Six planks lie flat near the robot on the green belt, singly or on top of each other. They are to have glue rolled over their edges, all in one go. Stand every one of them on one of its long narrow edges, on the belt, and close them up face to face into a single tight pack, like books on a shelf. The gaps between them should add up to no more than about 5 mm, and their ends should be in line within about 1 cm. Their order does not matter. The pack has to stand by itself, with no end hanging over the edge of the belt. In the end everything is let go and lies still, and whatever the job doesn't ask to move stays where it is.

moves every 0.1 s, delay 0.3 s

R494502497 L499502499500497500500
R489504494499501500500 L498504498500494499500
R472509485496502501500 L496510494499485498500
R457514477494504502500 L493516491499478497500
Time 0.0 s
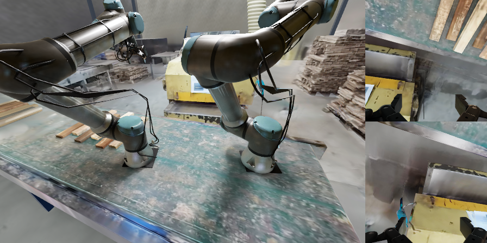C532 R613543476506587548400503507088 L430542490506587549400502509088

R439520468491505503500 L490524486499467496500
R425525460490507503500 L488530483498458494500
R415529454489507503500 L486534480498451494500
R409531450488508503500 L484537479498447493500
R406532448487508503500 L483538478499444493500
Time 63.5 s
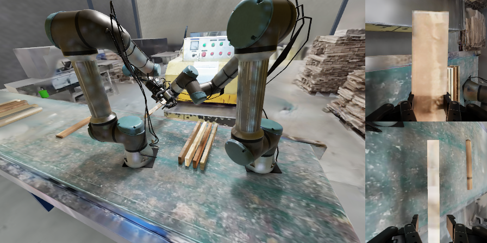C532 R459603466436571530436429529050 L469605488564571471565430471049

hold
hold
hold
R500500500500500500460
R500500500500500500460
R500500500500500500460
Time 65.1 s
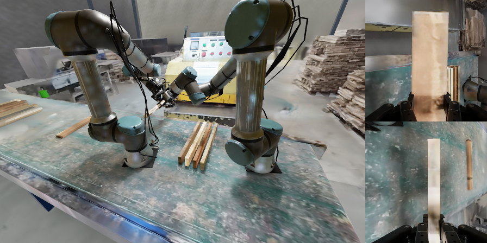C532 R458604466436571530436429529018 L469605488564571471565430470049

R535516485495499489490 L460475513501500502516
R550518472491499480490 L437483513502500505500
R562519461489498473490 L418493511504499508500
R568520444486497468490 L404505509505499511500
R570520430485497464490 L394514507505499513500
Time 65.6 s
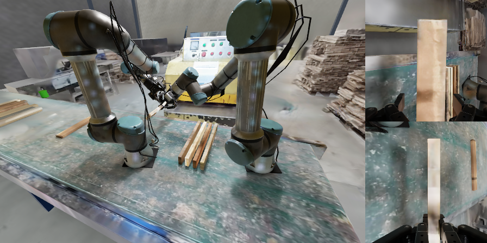C532 R464607464440575527432434531018 L462601490563572471565430470081

R564519419485497465490 L389519506506499514500
R557517413486497466490 L387522505506499515500
R547514413488497469490 L386523504506499515500
R540512414489497472490 L386524504506499515500
R532515421490497476490 L385524504506498516500
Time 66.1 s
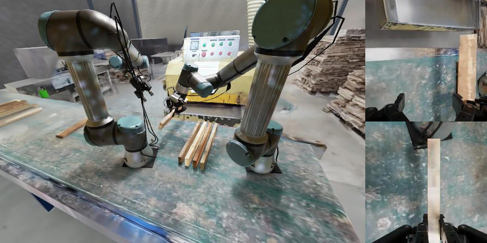C532 R483613445468594513413466537018 L432604493554581476574441467080

R526518427492498479490 L385524505506498516500
R519531444494499484490 L385524505506498516500
R514542458496499489490 L385524505506499516500
R509550473497499493490 L385524505507499515500
R506554484498500496490 L384524504507499515500
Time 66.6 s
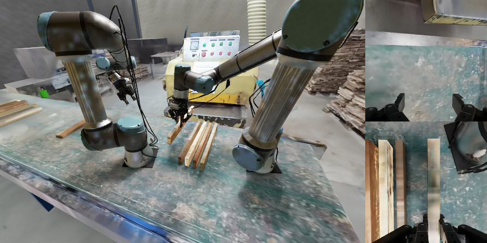C532 R492617423492600503407492536018 L402610494542589481582454466080

R504549492 L384524504507499515500
R502543496 L384524504506498516500
R502533498 L384524505506498516500
R501525498 L384524505506498516500
R501516499 L388523505506498515500
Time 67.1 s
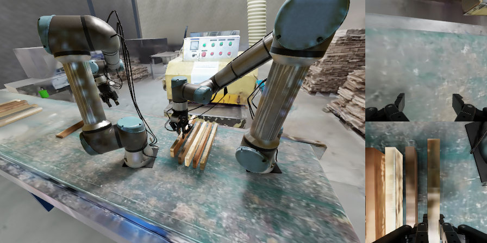C532 R495632415500600500407500536018 L364618496526596489589472464080

R501510499 L392522504506499515500
R501505499 L401520504506499513500
R501503499 L410519503505499512500
R501502499 L424516503504499510500
L436514502504499509500
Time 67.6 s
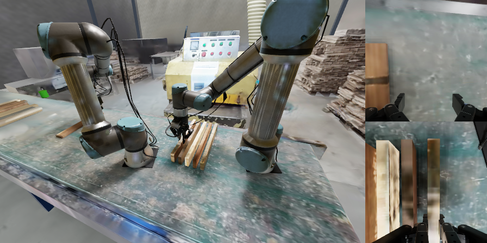C532 R495638415500600500407500536018 L334624497512599495592487464080

L452511502503499507500
L464508502502500505500
L477505501501500503500
L486503501
L493502501
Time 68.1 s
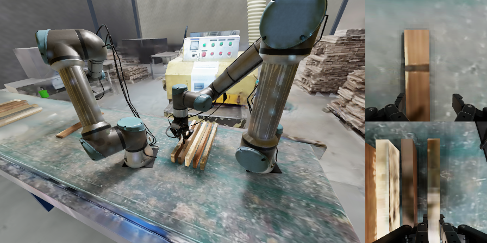C532 R495639415500600500407500536018 L311629498502600499594498465080

L496501501
L498501500
hold
hold
hold
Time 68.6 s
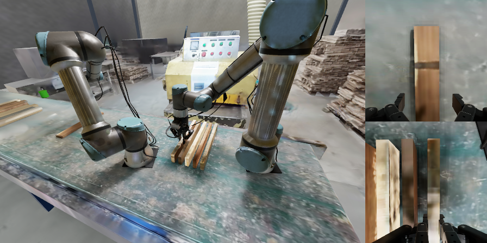C532 R495639415500600500407500536018 L307629498500600500594500465080

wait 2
R500499500500500500514 L501507500
R499499500500500500506 L501515500500498500500
R499494500500500500506 L502528500
R499490500500500500506 L502540500500497500500
R500478500 L502543500
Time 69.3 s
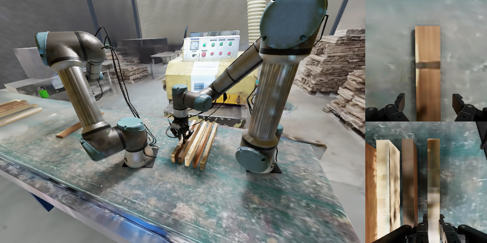C532 R495639414500600500407500536018 L307630498500600500594500465080

R500468500 L502543500
R500467500 L502535500
R501468500 L501528500
R501477500 L501518500
R501486500 L501511500
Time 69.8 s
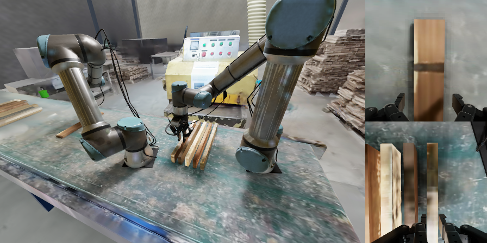C532 R495633415500600500407500536024 L307641498500600500594500467080

R501492500 L501506500
R500497500 L501503500
L501502500
hold
hold
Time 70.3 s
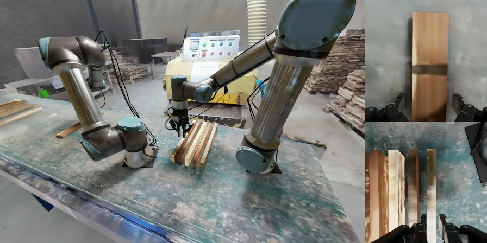C532 R495627415500600500407500536024 L307646498500600500594500467080

hold
hold
R500500500500500500526 L500498500500500500460
R500500500500500500526 L500498500500500500460
R500500500500500500526 L500496500500500500460
R500500500500500500526 L500495500
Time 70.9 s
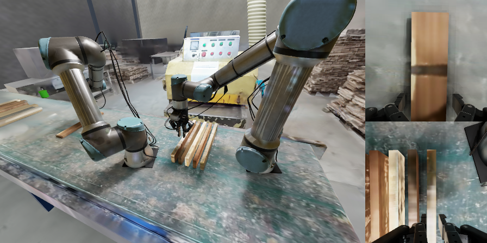C532 R495627415500600500407500536024 L308646498500600500594500467080

R500500500500500500510 L500489500500500500460
L500485500500500500460
L511474500500500499460
L522464500499500497460
L548463498498501494460
